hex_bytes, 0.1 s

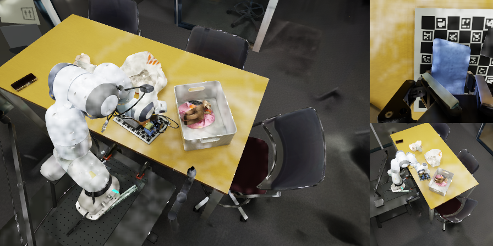R -174 1105 677, -2 100 0, -80 -2 59, 58. Camera 1123, 1 84 54, 100 -2 0

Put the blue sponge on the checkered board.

80080080080080080007B
